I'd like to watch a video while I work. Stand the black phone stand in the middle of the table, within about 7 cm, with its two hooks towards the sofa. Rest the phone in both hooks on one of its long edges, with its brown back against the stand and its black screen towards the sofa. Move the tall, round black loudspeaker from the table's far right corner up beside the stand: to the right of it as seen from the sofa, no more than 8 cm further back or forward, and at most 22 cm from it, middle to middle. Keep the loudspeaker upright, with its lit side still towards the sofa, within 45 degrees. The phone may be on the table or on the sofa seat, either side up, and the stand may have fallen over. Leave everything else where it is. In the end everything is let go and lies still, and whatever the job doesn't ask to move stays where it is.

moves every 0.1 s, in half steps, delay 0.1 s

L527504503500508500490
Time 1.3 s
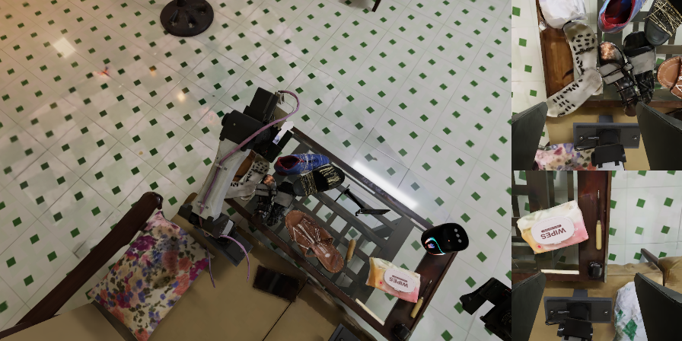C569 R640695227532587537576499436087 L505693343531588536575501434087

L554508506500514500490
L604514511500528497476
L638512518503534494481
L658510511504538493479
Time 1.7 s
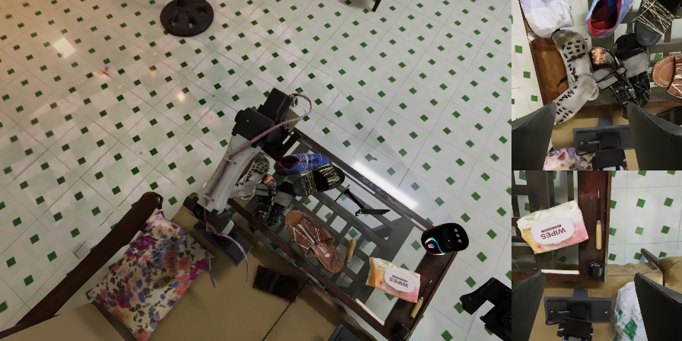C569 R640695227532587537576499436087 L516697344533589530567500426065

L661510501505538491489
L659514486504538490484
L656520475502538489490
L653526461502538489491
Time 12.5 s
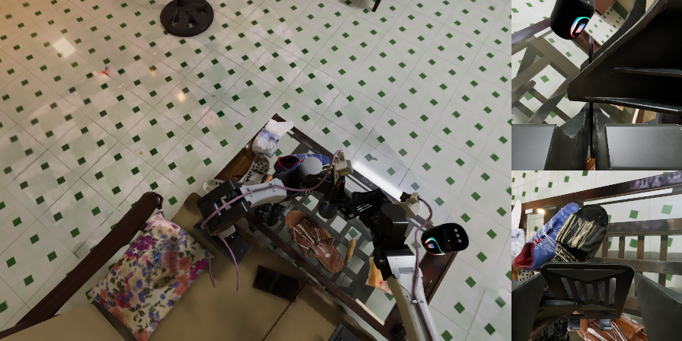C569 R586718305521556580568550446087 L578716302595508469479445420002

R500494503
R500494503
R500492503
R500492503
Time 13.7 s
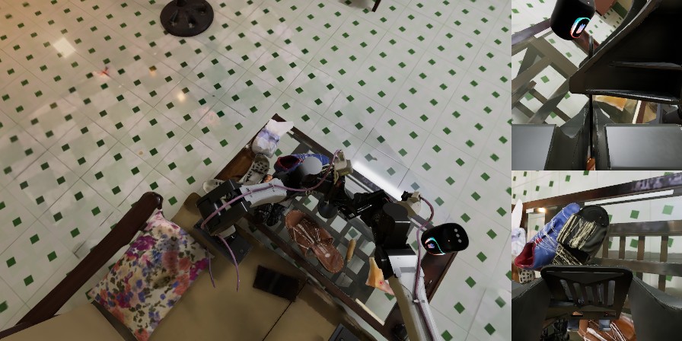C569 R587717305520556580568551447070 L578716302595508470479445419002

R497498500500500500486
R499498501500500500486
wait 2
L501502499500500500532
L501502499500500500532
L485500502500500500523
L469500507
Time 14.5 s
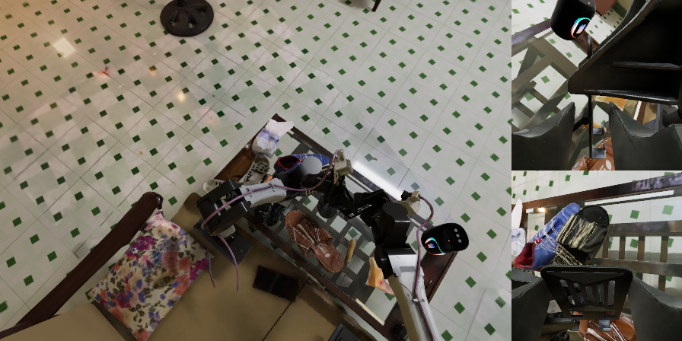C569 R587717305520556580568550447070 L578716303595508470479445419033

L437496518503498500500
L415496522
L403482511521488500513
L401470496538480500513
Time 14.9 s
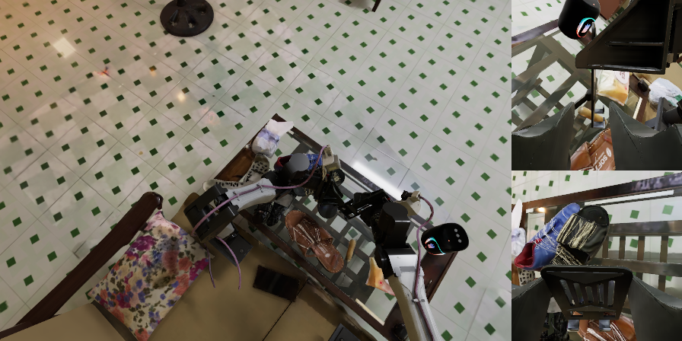C569 R587717305520556580568550447070 L567714306596508475483445418036

L404466477557474500519
L411474481568468500512
R497500503497500494490 L423524457564478515516
R496502507492500490490 L432564432559488530510
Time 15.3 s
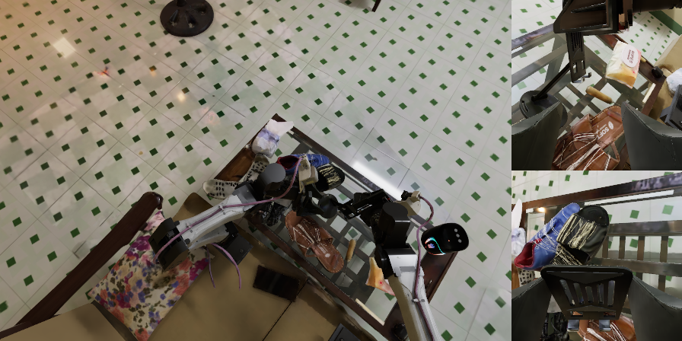C569 R587717305520557580568550447070 L549708299598514486492465407060

R498508517485502481490 L443596420550500540512
R493518523477502471490 L451608423546502542507
R491524527476502464490 L460614425537506545507
R494522527476504461490 L461622424532506548500
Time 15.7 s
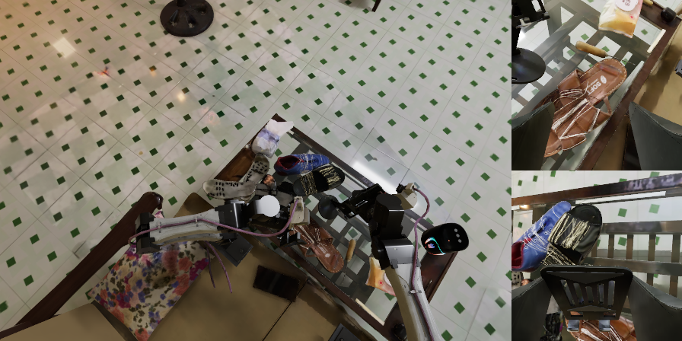C569 R586718308525562574572539443070 L538720279592535482487485402074

R500518524477504460490 L461624424529504551505
R503516527477504460490 L460628420527504554500
R504524525477504460490 L453628421525504555505
R503534524477506460490 L445626420525506555500
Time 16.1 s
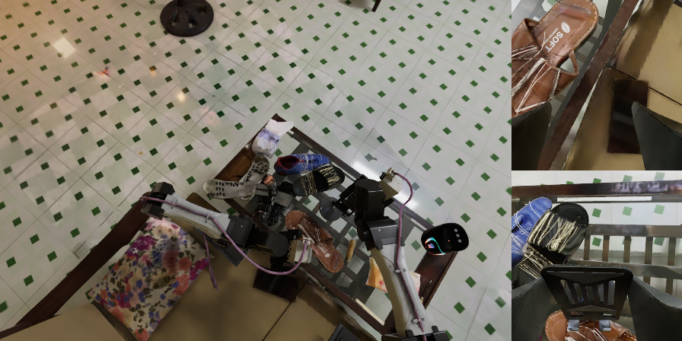C569 R584721313538567564578515439070 L529741258573564477474495403080

R506546514483504468490 L433616428527508557507
R507552507490504478490 L426602435525510558505
R511540499495504485490 L435590449519508547500
R510540492494504489490 L446592456513508539500
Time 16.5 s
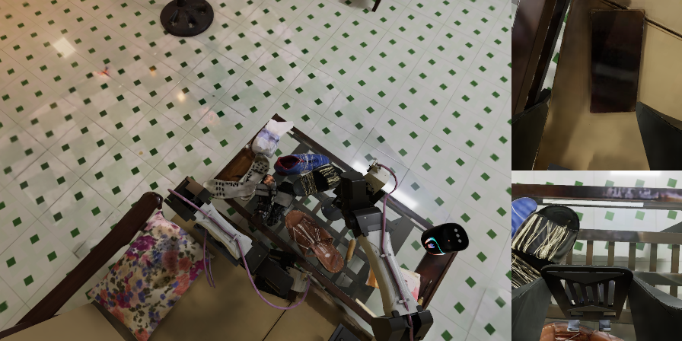C569 R583726316545565561578505437070 L516762249544588486466502406086

R508540488491502492490 L463598472507504525500
R504536490491500492490 L474604484504502517500
R504532490493500493490 L476588503506502514500
R504530490493500493490 L474568511508502512500
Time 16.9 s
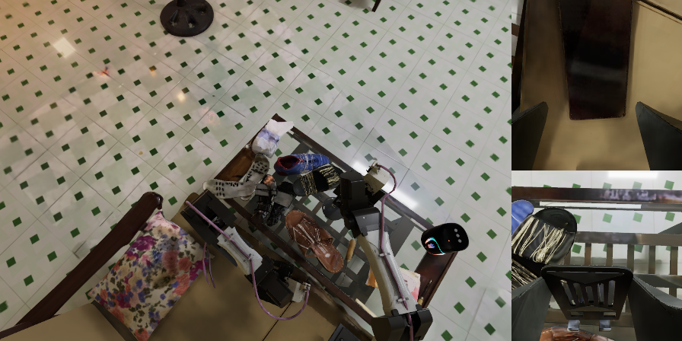C569 R584727316546565561577504437070 L514777244538592486465500406086

R504530490493500493490 L480538507505502510500
R504528490493500493490 L482524505505502507500
R502522491494500495490 L483518504505502507500
R501512496 L485518505505502507500
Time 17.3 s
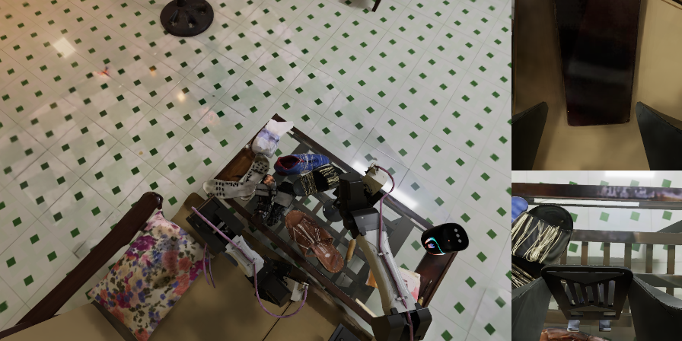C569 R584730314547566559578501437070 L513779244537592486464500407086

R499506499 L485516505505502507500
R500504500 L485516505505502507500
L486512503503502506500
L492508503
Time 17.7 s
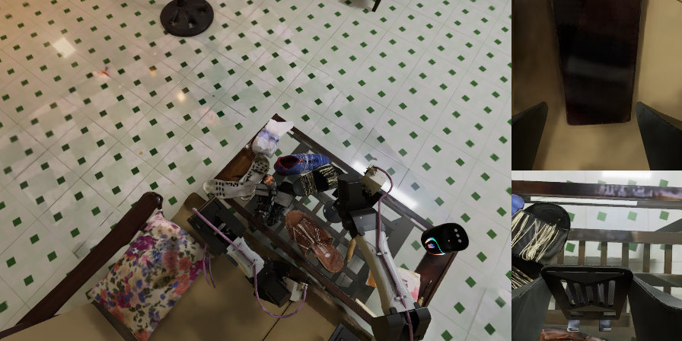C569 R584730314548565559578500437070 L512781245535593487464501407086

L496504502
hold
hold
hold
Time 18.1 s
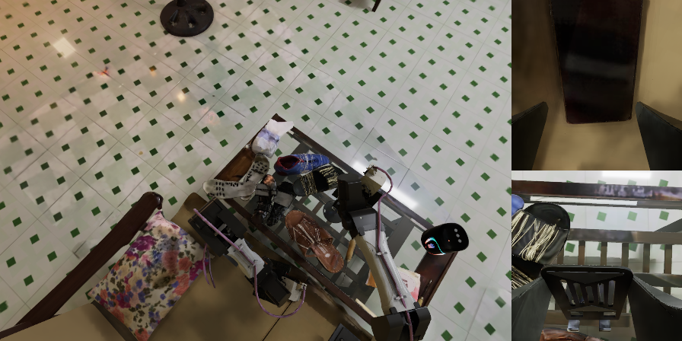C569 R584730314548565559578499437070 L511781245534593487464501407086

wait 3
R500504500
R500506500
R500512500
R500514500
R501512499
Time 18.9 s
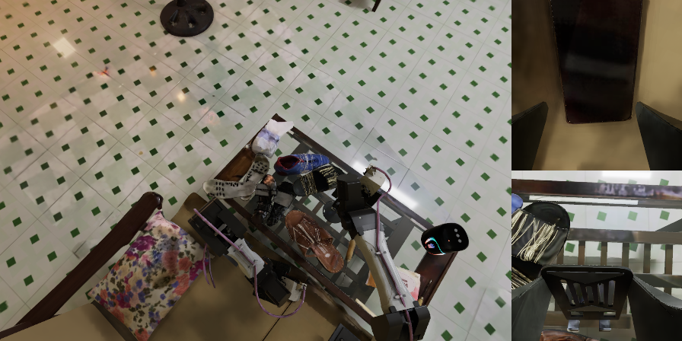C569 R584732314548565559578500437070 L511781245534593487464501407086

R500514497
R499514499
R500510500
R500514497
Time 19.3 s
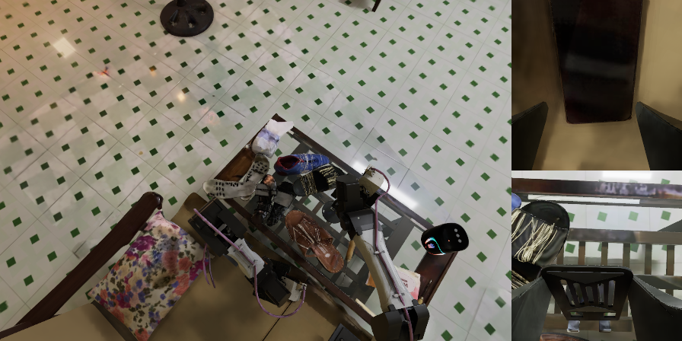C569 R584734315548565559578500437070 L511781245534593487464501407086

R500520494
R500500500500500500490
R500500500
hold
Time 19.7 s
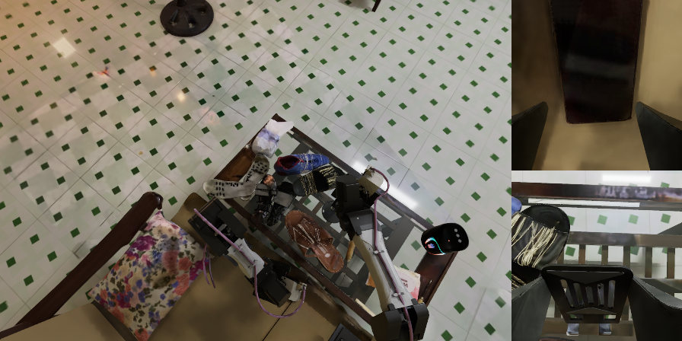C569 R585734315549563560577500437070 L511781245534593487464501407086

hold
R499500499500500500518
R499500499500500500518
R499500499500500500514
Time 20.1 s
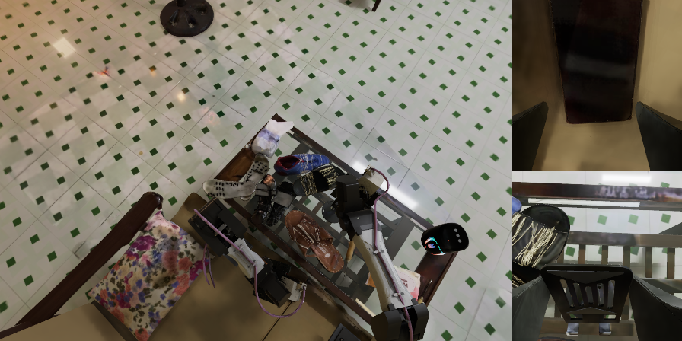C569 R585734315549563560577500437086 L511781245534593487464501407086

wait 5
R495494493
R491488489
R479472473
R468454460
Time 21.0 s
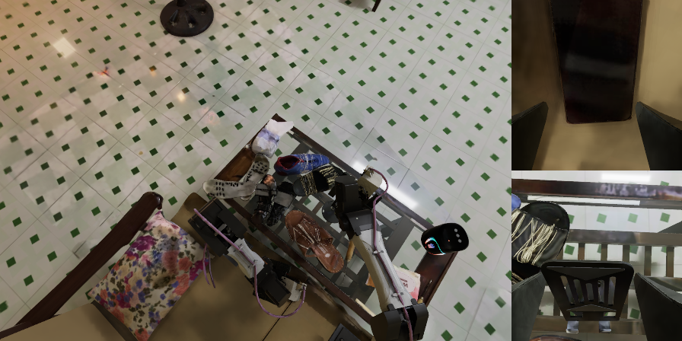C569 R583735314549565558578497437086 L511781245534593487464501407086

R493432431509508511500
R523410407515514522500
R569408389520524534500
R600420388523530543500
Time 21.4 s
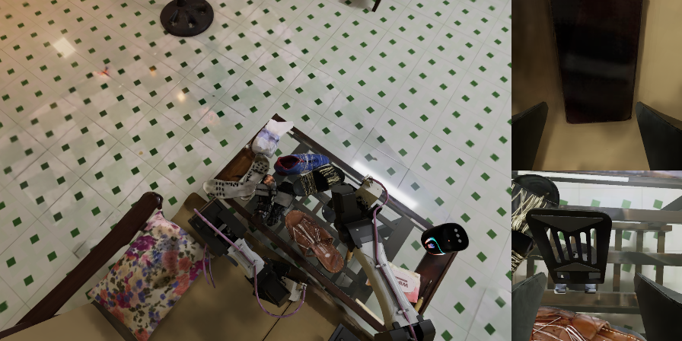C569 R582729302548567557577499436086 L511781245534593487464501407086

R625452390521532551500
R625474395517530556500
R622488405518528560500
R616494414518526563500
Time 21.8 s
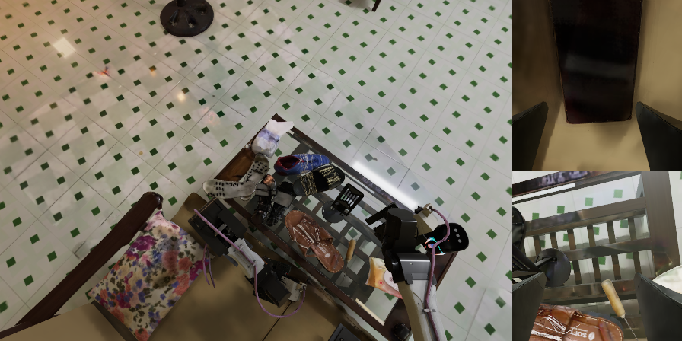C569 R605722284544572553560520422086 L511781245534593487464501407086

R617498420520524564500
R614498425523520564500
R610502433526518564500
R609502440526516564500
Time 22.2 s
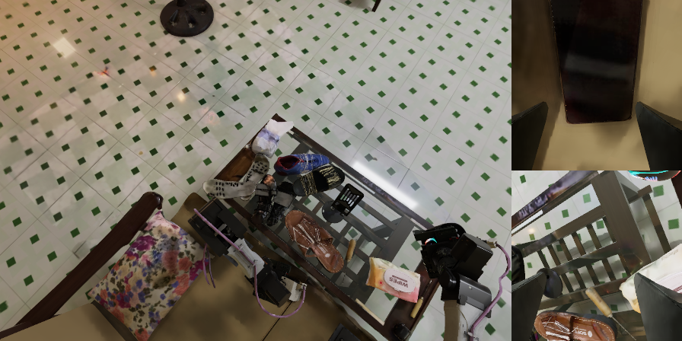C569 R631723268534580550531540414086 L511781245534593487464501407086

R613508454525516561500
R620502472528516558500
R624498489531516552500
R630500500532516548500
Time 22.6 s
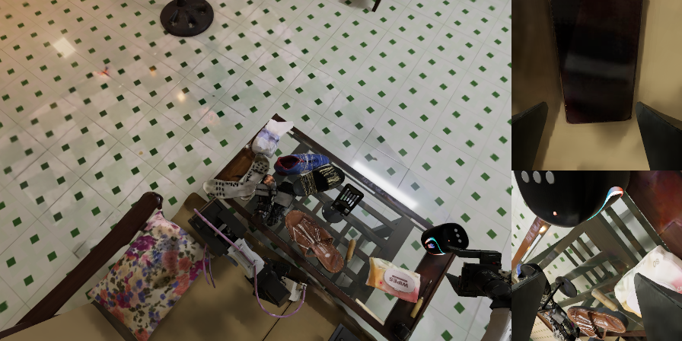C569 R653729257516586549499550413086 L511781245534593487464501407086

R624512524532516542500 L496506499
R618520543530518538500 L494514497
R599522555526516534500 L487522496501498501500
R587520555523518532500 L484528496
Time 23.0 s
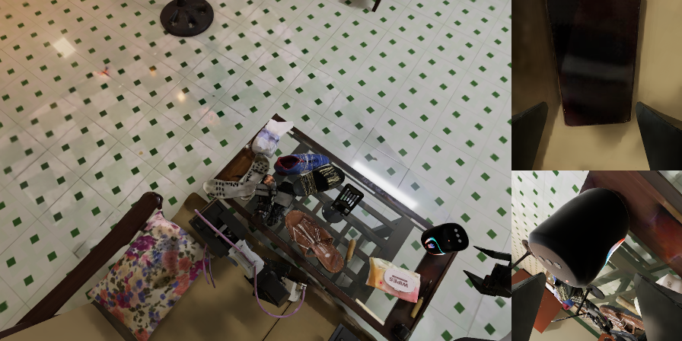C569 R675736260502583555477554419086 L511783244534593487463500407086

R567506542519514523500 L489522498501494501500
R551494527518512516500 L492516500501494499500
R530482514515510508500 L497506503501494499500
R520476505513506504500 L500502503
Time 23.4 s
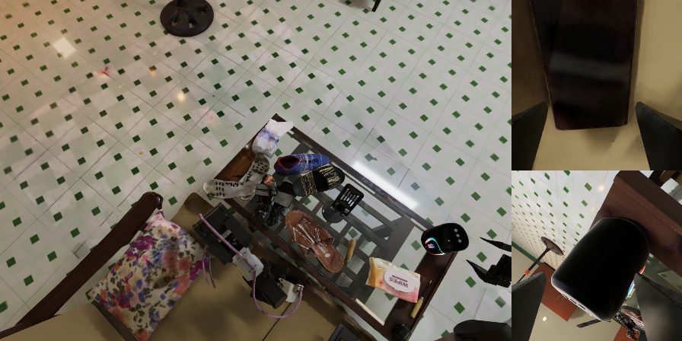C569 R684742267496581559466554423086 L509786243533593486463499407086

R513478501510504504500 L503500503
R511480499511504502500 L503500503
R510486498510504504500 L503500503
R508488497509504505500 L503500503
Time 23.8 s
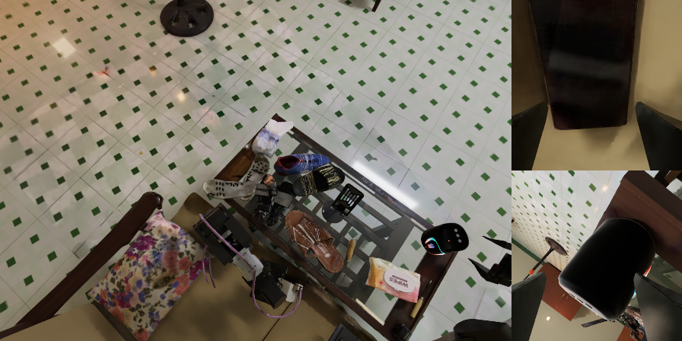C569 R685740267497580560465556425086 L509786244533594487464499407086

R508490497507502504500 L503500503
R506492500
R501496501
R499496501
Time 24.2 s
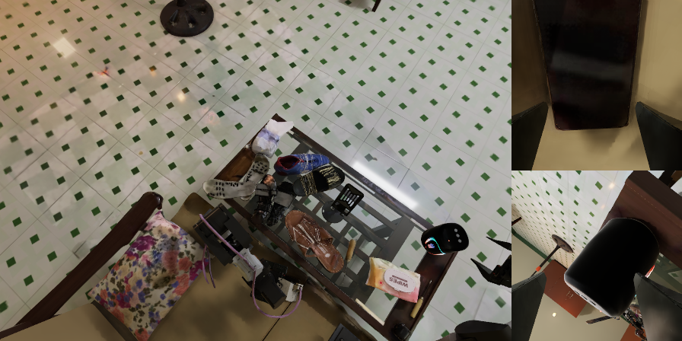C569 R686739267496578563463557427086 L509786244534593488465500406086

hold
hold
hold
hold
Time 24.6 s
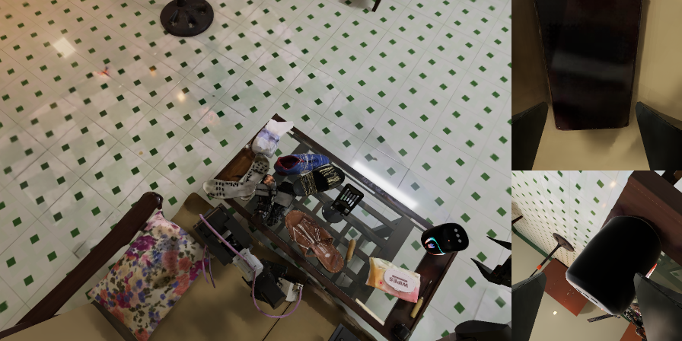C569 R686738267496577563463558427086 L509786244534593488465501406086

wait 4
L501504499
L501506499
L501512499
L503514497
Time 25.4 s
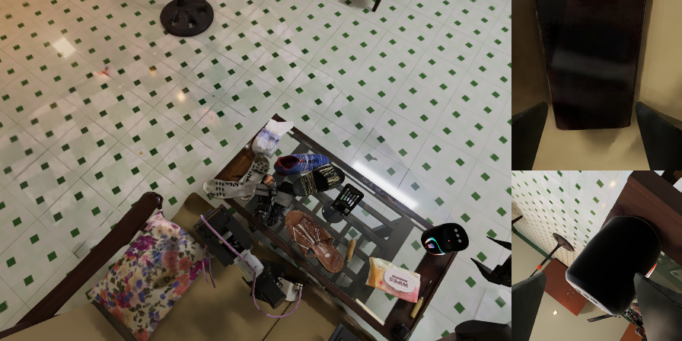C569 R686739267496577563463558427086 L509787244533594489465501406086

L501514499
L497516503
L496518504
L495516506
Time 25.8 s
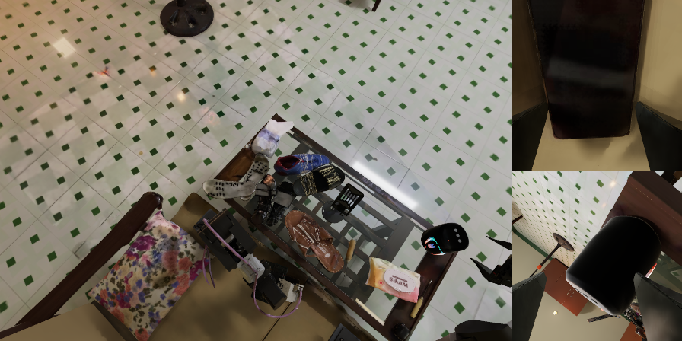C569 R686739267496577563463558427086 L510789243534593488465501406086

L495514506
L496508504
L493508507
L493508507
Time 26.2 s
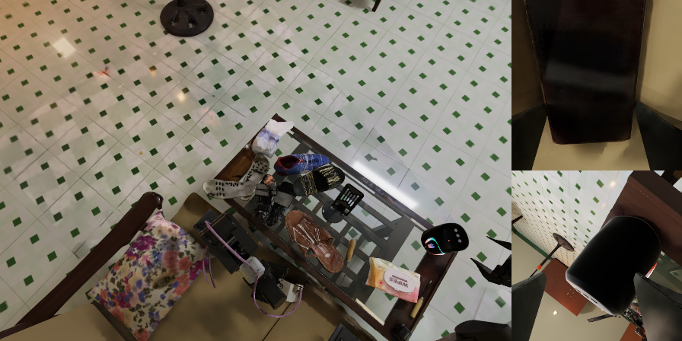C569 R686739267496577563463558427086 L510790243535593488465500406086

L493508507
L493508507
L500500500500500500500
hold
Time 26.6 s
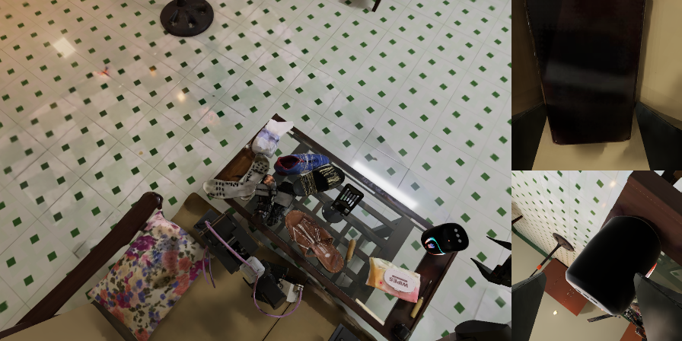C569 R686739267496577563463558427086 L510790243535593487465500406086

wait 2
L500500500500500500460
L500500500500500500460
L500500500500500500460
L500500500500500500460
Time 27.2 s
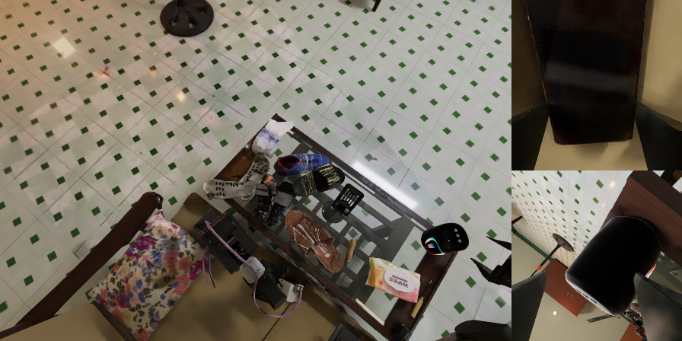C569 R686739267496578563463557427086 L510790243535593487465500406083

L500500500500500500460
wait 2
L500488500
L500476500
L503432497
L509392490496500496490
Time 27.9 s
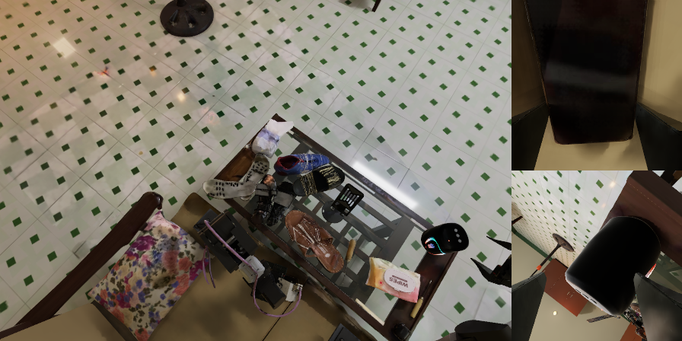C569 R686739267496578563463557427086 L508789245532594491465503406083

L525350469488500489490
L542324451481500482490
L540316456481500482490
L537316466482500484490
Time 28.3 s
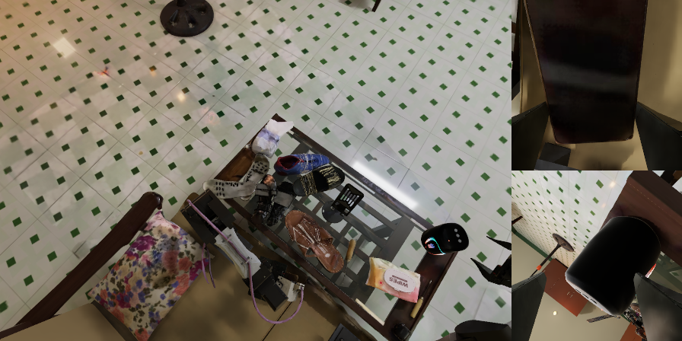C569 R686739267496578563463557427086 L507766247529596494465505406083

L546324488489504482490
L557328509495506479490
L577350543507510474490
L594370569517514469490
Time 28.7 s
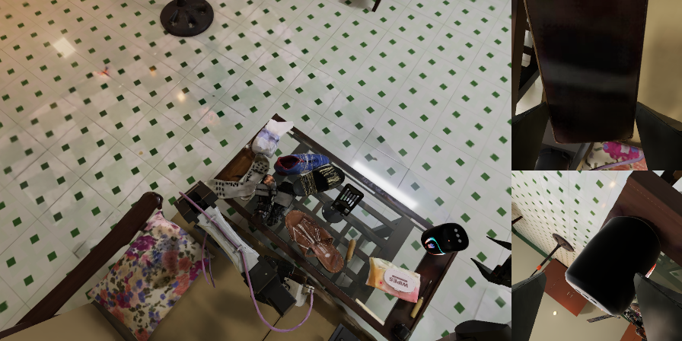C569 R686739267496578563463557427086 L510745247530595495464506407083

L603390594527520468490
L607402608534524466490
L607408617541528467490
L606410621544528470490
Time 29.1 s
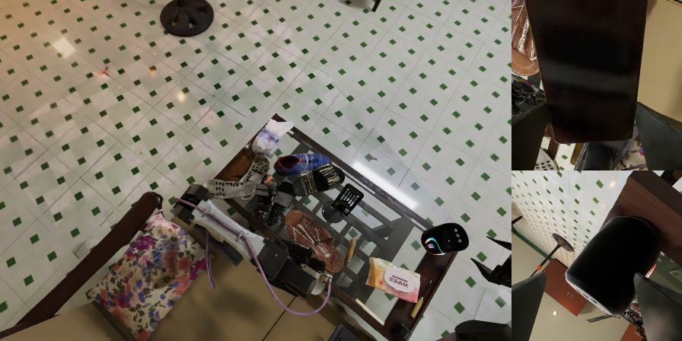C569 R686739267496578563463557427086 L525731261541591504461521410083

L607414620544528470490
L609418618544528470490
L602430617544528473490
L597442616544526475490
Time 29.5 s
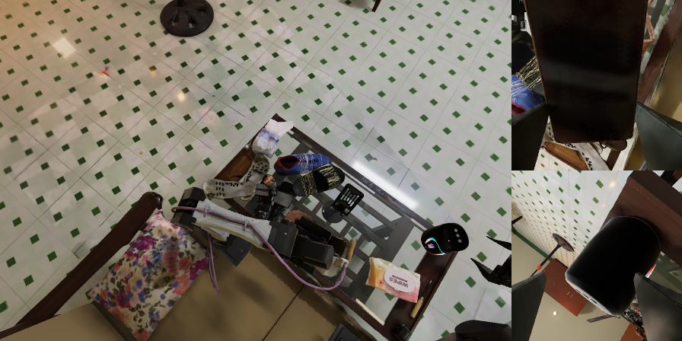C569 R686739267496578563463557427086 L541723279553583516457543420083

L589458611543524477490
L581478607540522483490
L568504600538520488490
L562522595534520493490
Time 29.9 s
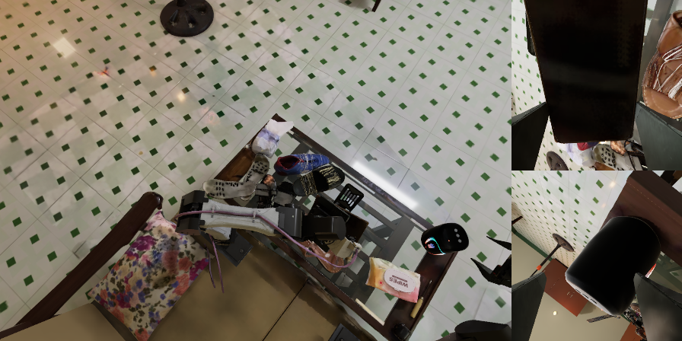C569 R686739267496578563463557427086 L557719296567570526459563434083

L555524580529520494490
L550520570524518495490
L539510549518516495490
L528502534513514495490
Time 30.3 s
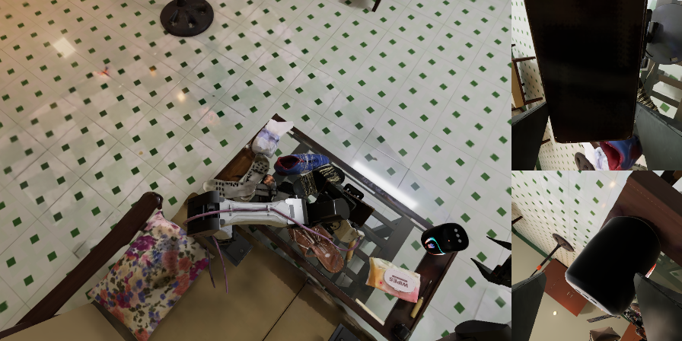C569 R686739267496578563463557427086 L566725310570564532458573446083

L516490518507510495490
L510484509503508494490
L507480507501504493490
L506480505500504492490
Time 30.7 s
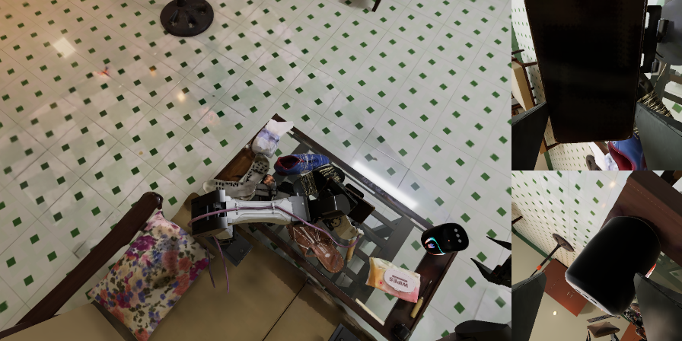C569 R686739267496578563463557427086 L568727312571563532455575451083

L506480505500502492490
L506480505500502492490
L503482506500502494490
L503484503
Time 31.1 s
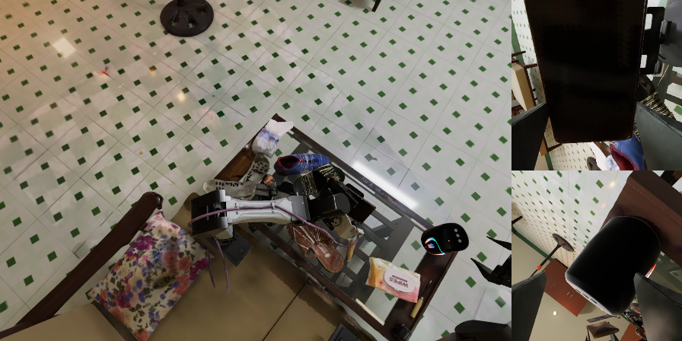C569 R686739267496578563463557427086 L569727313572563531456575451083

L501484501
L503484500
L501484501
L501484501
